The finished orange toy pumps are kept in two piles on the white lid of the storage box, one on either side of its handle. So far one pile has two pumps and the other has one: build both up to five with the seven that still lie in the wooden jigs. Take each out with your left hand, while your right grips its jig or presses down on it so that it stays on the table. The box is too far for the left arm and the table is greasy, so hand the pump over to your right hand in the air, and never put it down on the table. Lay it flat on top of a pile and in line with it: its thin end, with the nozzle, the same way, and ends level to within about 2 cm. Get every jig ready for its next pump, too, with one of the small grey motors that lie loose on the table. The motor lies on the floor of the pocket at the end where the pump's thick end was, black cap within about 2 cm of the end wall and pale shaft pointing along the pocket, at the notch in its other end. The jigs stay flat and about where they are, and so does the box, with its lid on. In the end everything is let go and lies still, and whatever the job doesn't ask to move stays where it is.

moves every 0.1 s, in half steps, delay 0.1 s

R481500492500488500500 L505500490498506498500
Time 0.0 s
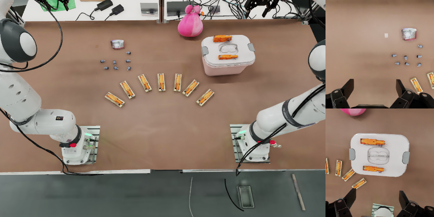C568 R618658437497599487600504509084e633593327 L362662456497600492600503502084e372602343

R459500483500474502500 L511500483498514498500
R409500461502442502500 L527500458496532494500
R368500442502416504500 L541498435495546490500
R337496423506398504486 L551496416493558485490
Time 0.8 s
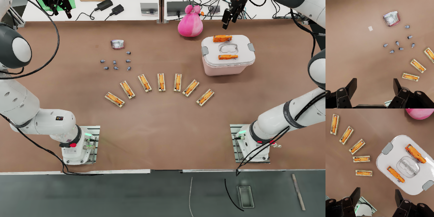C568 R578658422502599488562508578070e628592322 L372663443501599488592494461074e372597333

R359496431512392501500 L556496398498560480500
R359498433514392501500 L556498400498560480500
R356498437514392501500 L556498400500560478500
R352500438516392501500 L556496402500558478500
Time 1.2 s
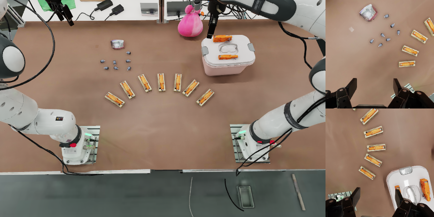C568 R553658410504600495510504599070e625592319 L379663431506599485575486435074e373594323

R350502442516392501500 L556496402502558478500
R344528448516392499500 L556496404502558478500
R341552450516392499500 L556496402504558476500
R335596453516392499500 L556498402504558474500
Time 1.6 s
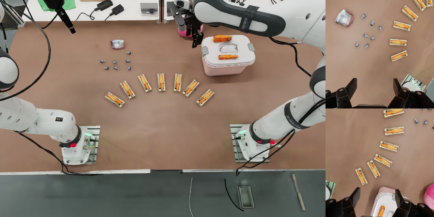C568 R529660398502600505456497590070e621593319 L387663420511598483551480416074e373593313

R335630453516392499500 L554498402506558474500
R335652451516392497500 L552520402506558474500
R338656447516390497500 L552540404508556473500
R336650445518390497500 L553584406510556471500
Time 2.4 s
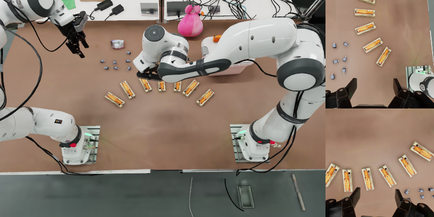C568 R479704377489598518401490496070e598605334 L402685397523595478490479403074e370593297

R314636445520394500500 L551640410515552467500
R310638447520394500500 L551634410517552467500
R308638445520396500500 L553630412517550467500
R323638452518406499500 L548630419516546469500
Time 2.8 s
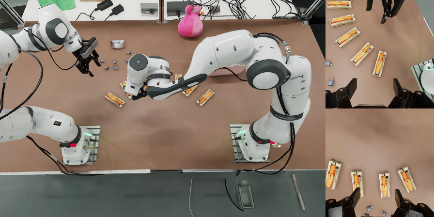C568 R455726366480596520418494443070e581622340 L410708384531592475461488409074e368593295

R337636461518416499500 L544630427516540471500
R377618482514440501500 L532634450512528479500
R412600499510462503500 L520638469507520485500
R442582518506484504500 L511644489503510492500
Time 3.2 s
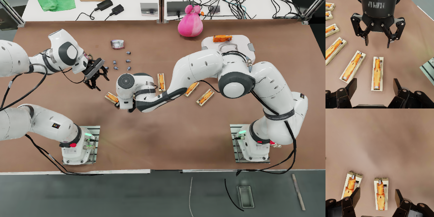C568 R437747359475595517443499418070e568643342 L415727375538589476446500416074e369593302

R463568531504496504500 L504648502500504498500
R472544530 L500640506
R474526524 L499632508
R477512514504498504500 L501594510
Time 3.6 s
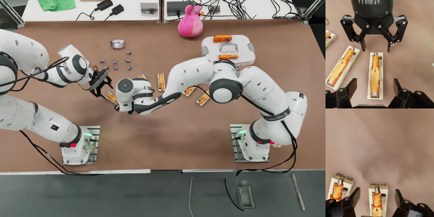C568 R434758362474595516443499418070e564653342 L415748373539589476445501417074e376594319

R481506509506498502500 L505562514
R485508507506496502500 L507524515
R487514507506496502500 L509500515
R487508507 L509490511
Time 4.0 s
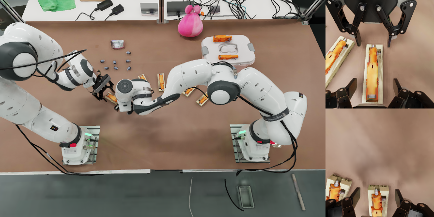C568 R434759362474595517444499417070e563656342 L414755374537589474444499417074e381597329

R487502509 L510490507
R487496509 L508490505
R487494509 L508490503
R487494507 L508490503
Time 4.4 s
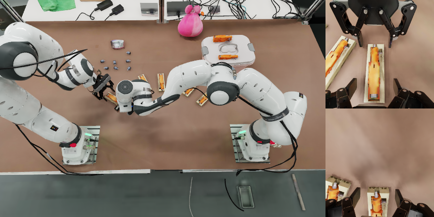C568 R434760362474595517444499417070e563656342 L414755375537589474444499417074e382597330

R489494507 L508490503
R489494507 L508490503
R492496505 L506492502
R494500504 L504492502
R496502502 L500496500
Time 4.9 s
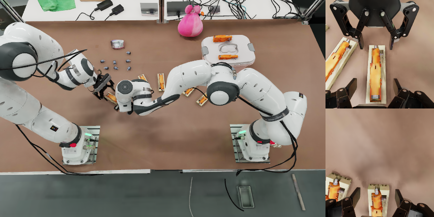C568 R433759363473595518444500417070e563657341 L416754375538589475444500417074e381596329

hold
L496500496
L496502494
L498502494
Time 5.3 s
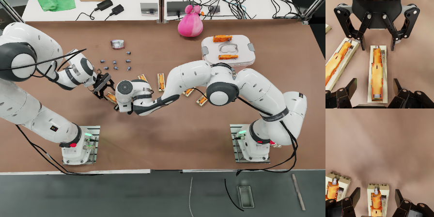C568 R432760363473594518445500417070e562657341 L415754376538589476444501417074e381596329

L498500494
hold
hold
hold
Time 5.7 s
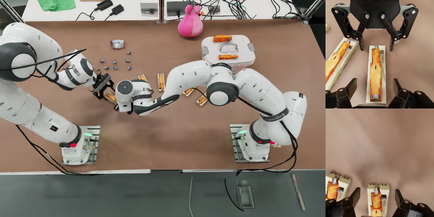C568 R432760363473594518445500417070e562657341 L415754375538589475444501417074e381596329

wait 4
R500500498 L500504500
R498502498 L500508500
R498504496 L500510500500498500462
R496506498 L500514502500498500462
R496504498498500500460 L500516502500498502463
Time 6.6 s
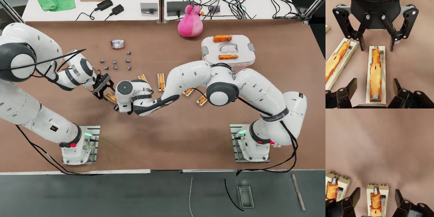C568 R432760362473594518445500416070e562657341 L416754375539589476445501417058e381596328

R498504500498502500460 L498520502500500502479
R498502502498502500460 L498522504500500502494
R498500500498502500460 L498524504
R500502500498502500460 L498526504
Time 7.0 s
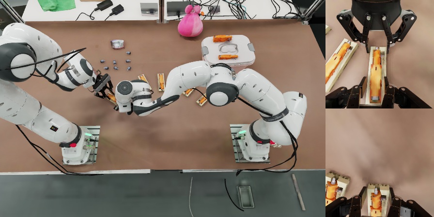C568 R432760362473594518445500417046e562658341 L416754375540588476445502416036e381596328

R500502500498500500460 L496528504
R500502500498500500460 L496530504
L498530504
L498532506
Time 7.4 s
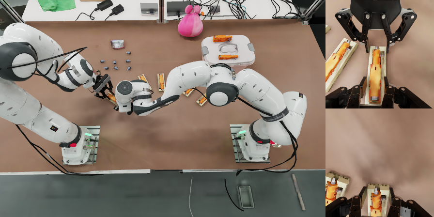C568 R432760362473594518445500417046e562658341 L415755374540588476445502416036e382597329

L500532506
L499528508
L501526508
L501514510500502504464
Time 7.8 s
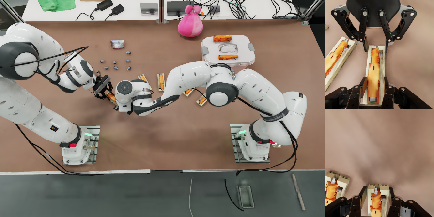C568 R432760363472594518445500417046e562658341 L415756374540589476445502416036e382597330

L503504510500502504464
L503504510500502504465
L500508504498502504477
L500498504498502504477
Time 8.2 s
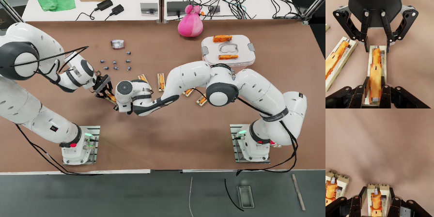C568 R431760363472594518445500416046e562658341 L415756375540589477445503416024e382597330

L500488504498502504477
L500464504
L500440504
R502502496 L500444502
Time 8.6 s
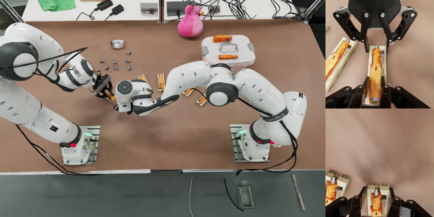C568 R431760363472594518445500417046e562658341 L416754375539589476444502417024e381596328

R502502496 L498458500
R502502496 L494480496
R502502496 L490498493496498504490
R502502496500500498515 L488504493494498506490
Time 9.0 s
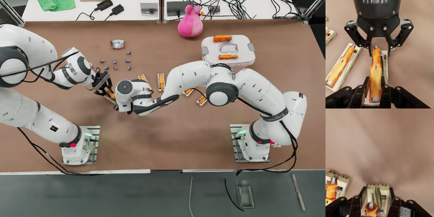C568 R431760363472594518445499417046e562658341 L417749375540589477444504417024e378594323

R502502496500500498515 L490502497496498506490
R502502496500500498515 L490494499496498504490
R500500498500500500510 L492486501496500504490
R492486505504500502500 L492468501496500504490
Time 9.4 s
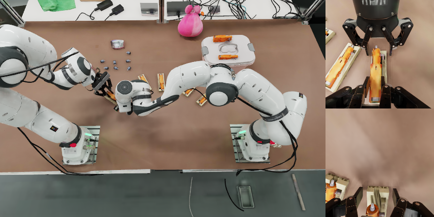C568 R432761362473595517445499417061e562658341 L416749375540589477444504417024e377594322

R485472513506500506500 L492454501496500504490
R468442526509500513500 L492446501
R451414538513498519500 L490446501
R442398546516498521500 L486460499
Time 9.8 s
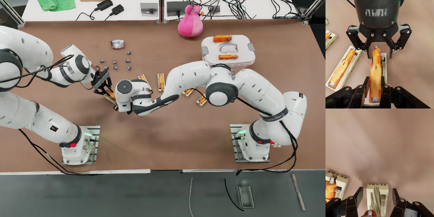C568 R429757364470594518445498417060e562658341 L417743376540589476444503417024e375593317

R442390550520496522500 L484476497496496504490
R455412539519498517500 L484490497496498506490
R468434530517498513500 L484498497496498506490
R483464517513498507500 L484500499496498506490
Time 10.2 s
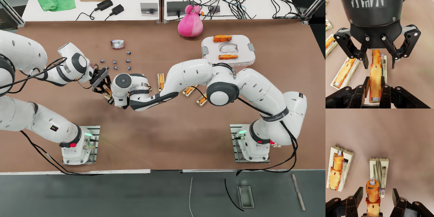C568 R422745369462590521445496416060e562657341 L417740375540589477444504417024e373593314

R491482511512498505500 L484500501496498506490
R493486510512498503500 L488498501496498504490
R495486510512498503500 L494498504
R493486510512498503500 L500498504
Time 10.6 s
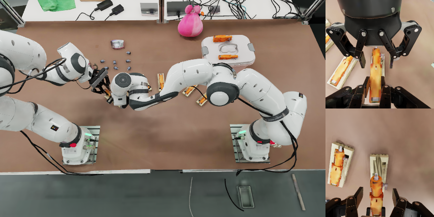C568 R422745369462590521446497416060e562657341 L415740375539589476445501416024e372593313

R493486512510498503500 L504496504
R495486512510498503500 L506498504
R495486512510498503500 L504498504
R493486510510500505500
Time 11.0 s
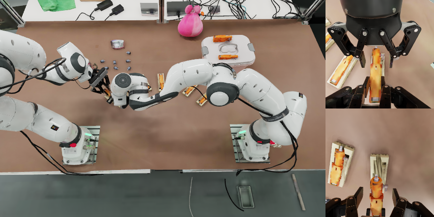C568 R422745369462590522446498416060e562657341 L415740375539589476445501416024e372593313

R496488506506500502500
R500490502
R502492500
R502496502
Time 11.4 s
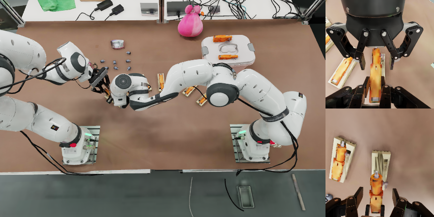C568 R421743370460588525447500415060e562657340 L415740375539589476445501416024e372593313

R504500500
R504504500
R504504498
R504504498
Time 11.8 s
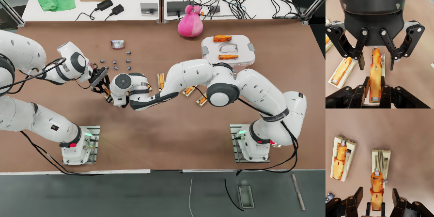C568 R421743370460588525446500416060e562656340 L415740375539589476445501416024e372593313

R504504498
R504502498
hold
hold
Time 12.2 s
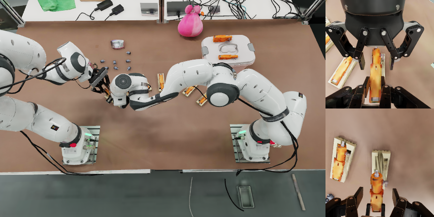C568 R421743370460588525446500416060e562656340 L415740375539589476445501416024e372593313

hold
hold
R502494500500504500460
R502488498500506498460
R500490498500504498460
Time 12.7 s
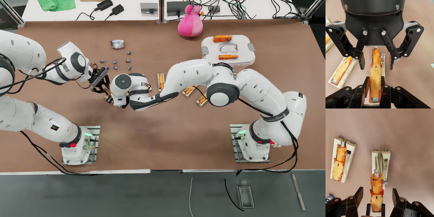C568 R421743370461589525445499416044e562656340 L415740375539589476445501416024e372593313

R500494498500502500460
R498498498500500500471
R496498498500500502476
R496498498500500502476 L500502502500500500521
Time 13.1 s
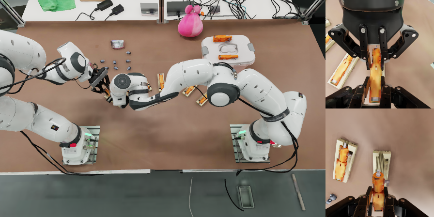C568 R422742370462589526445500417024e562655340 L415740375539589475445501416024e372593313

R496498498500500502476 L500502502500500500521
R496498498 L500502502500500500521
R496498498 L500500502500500500513
R496498498 L491482507
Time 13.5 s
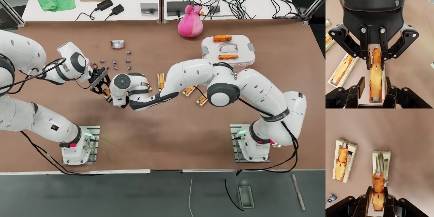C568 R422742370462589526444500417024e562655340 L415740375539589475445501416045e372593313

R496498500 L483464513
L477448516
L476434520500498500500
R515498511500514500490 L477448542502488506500
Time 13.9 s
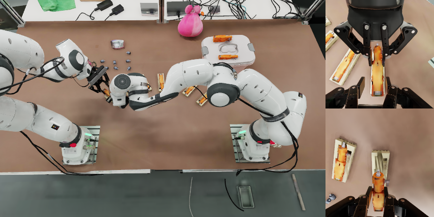C568 R421742370461589526444500417024e562655340 L412736378537589474444500417044e372593313

R533496519500528500490 L477466562501478514500
R575472538500562500490 L468482608500464524500
R612446553502590498490 L459494647499452534500
R645400565502612496490 L450502679499446538518
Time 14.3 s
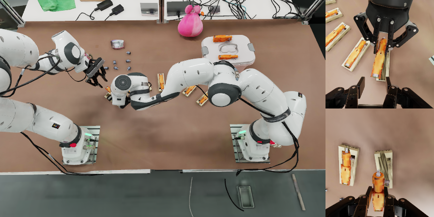C568 R428741375467588534425497434024e564649338 L407731390532593481457496410044e372593314

R663360569500622494490 L449512695501444540518
R665338565500624496490 L451518697503444538517
R662338557496622498490 L455520695505444537505
R655362548494618500490 L455520691507442533500
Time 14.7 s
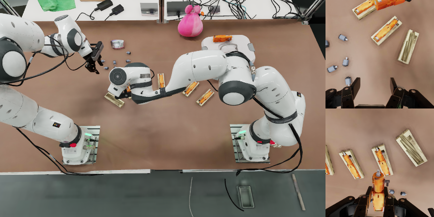C568 R451717389496587549400499495024e569633335 L398731418517598489487491401062e376596329

R645390545492616499490 L455518691511442533500
R633432544492616501490 L456542675512448529500
R621466543492616501490 L462564660514454525500
R613500543492616503490 L475604614511468517500
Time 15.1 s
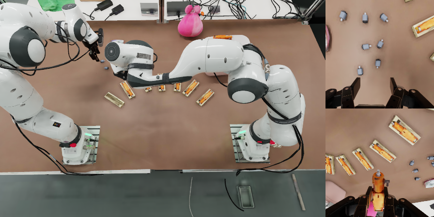C568 R477700399526587542417498556024e573627335 L391735443504600497516496401062e381604345

R607524544490616503490 L486632577507480511500
R605534548490616505490 L497628538506490506500
R602534550490616505490 L505612516504496502500
R602530550489616507490 L511566511
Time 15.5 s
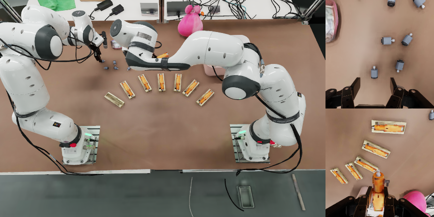C568 R499700409545587520467496594024e573632342 L388755450498600498522499402062e385613358

R601522548489616507490 L515526511
R601518546489614509490 L515500513504498494500
R601514546489614509490 L513490513504496494500
R601512544489614509490 L513492511504496494500
